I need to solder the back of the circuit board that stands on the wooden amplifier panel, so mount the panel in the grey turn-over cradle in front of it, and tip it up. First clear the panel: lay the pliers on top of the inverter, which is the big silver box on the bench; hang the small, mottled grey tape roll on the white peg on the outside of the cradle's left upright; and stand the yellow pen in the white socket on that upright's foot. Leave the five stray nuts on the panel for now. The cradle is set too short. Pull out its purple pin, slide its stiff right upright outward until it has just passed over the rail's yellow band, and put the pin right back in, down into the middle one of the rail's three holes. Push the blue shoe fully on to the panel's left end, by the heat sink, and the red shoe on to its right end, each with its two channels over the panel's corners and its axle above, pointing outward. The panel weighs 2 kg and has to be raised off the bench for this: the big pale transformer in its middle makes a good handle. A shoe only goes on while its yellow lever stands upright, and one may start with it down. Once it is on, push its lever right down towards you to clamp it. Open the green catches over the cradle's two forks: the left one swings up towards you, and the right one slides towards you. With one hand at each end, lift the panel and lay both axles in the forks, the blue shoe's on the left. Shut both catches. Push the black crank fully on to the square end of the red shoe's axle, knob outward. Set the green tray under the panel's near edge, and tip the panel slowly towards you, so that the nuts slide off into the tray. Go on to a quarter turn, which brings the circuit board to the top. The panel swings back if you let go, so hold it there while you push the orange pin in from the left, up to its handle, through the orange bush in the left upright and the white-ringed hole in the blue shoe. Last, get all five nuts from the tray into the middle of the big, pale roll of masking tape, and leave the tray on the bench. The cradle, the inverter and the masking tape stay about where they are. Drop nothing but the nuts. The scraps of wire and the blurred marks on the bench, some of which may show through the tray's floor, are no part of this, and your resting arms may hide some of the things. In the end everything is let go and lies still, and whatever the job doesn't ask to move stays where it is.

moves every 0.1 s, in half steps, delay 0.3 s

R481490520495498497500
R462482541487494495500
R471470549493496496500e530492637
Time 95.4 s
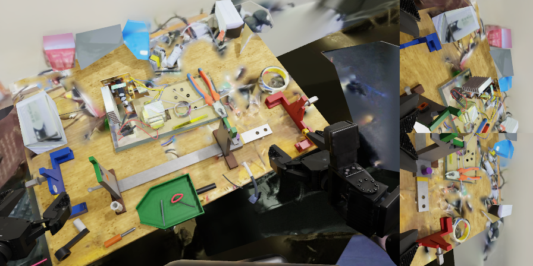C566 R552664320474560576594499533082e598651212 L414663291506558581600500493083e446653177

R476482554489496494500e532478638
R464484564487496493500e528466643
R457486568487496493500
R469494540491496496500
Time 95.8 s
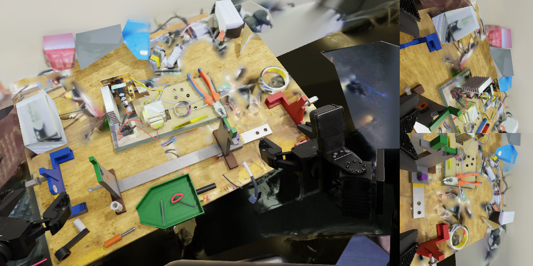C566 R546662325473565571593498537082e597652230 L414663291506558581600500493083e446653177

R467500538493496496500e522458568
R457502548491494496500e517450581
R451502555489494494500
R466502536493496496500
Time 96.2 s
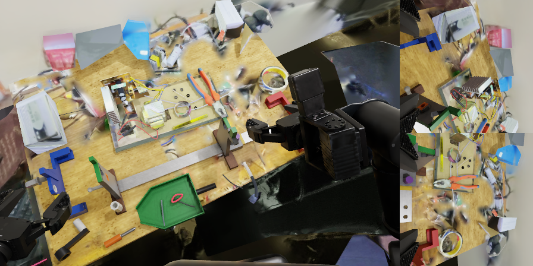C566 R538659336474571565592498539082e601645253 L414663291506558581600500493083e446653177

R468512536493496496500e497464551
R460522544491494496500e492458558
R458524554491496494500
R470518534493498496500
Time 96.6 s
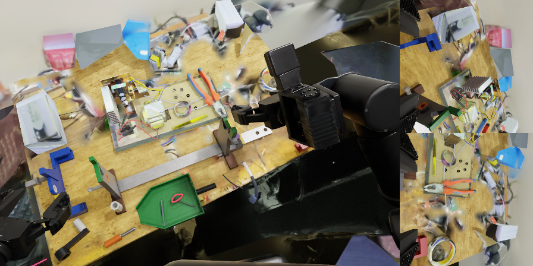C566 R530660344473576560591498542082e600638267 L414663291506558581600500493083e446653177

R473526529493496496500e485474532
R470542536493494496500e482472535
R467548540491496496500
R476532526493498496500
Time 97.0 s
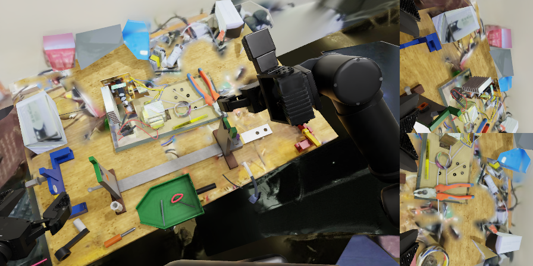C566 R523664353474580555589499545082e596632276 L414663291506558581600500493083e446653177

R481538520495498497500
R480552524495496497500e484482519
R480556518492496498500e483480521
R488544520495498497500
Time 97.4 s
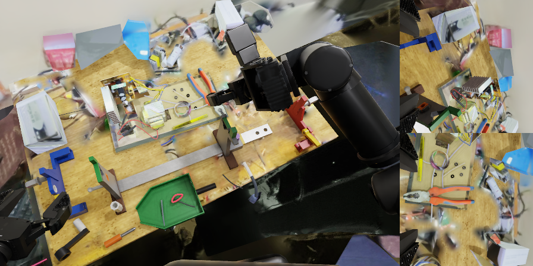C566 R517672359474583550588499547082e591628282 L414663291506558581600500493083e446653177

R494524511
R493518505
R494522507498498500500
R493526505
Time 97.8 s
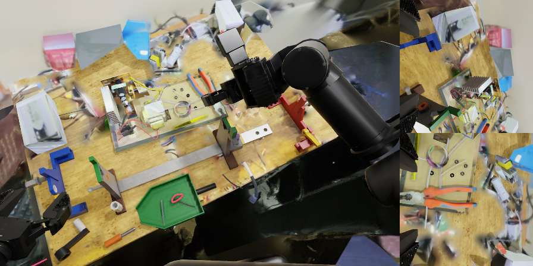C566 R514681363474585546587500549082e587625285 L414663291506558581600500493083e446653177

R494518507498500498500
R495516505
R495512505498500500500
R497512503
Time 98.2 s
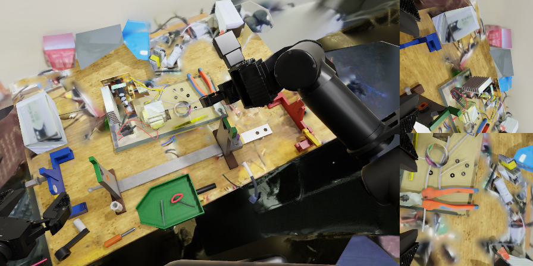C566 R513686364474586545586500550082e586625286 L414663291506558581600500493083e446653177

R497512503
R495514503498498500500
R498510502e497492505
hold
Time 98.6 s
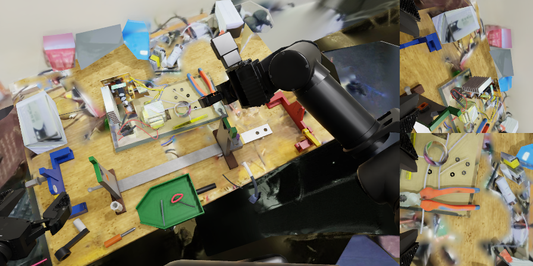C566 R512688365474586544587500550082e584625287 L414663291506558581600500493083e446653177

hold
hold
hold
hold
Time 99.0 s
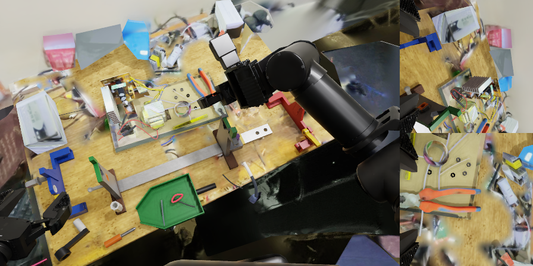C566 R511690365474586543586500551082e583624287 L414663291506558581600500493083e446653177

hold
R494518509
R490538518
R485552521
R485554523
R487552522498502498500
R489550520 Le488494491
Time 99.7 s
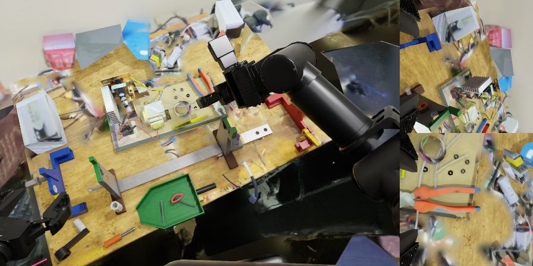C566 R510695368474586543586501551082e581624288 L414663291506558581600500493083e446653177

R494528511500502500460 Le488494491
R502510502500502500460
R500502500500500500460
R500500500500500500460
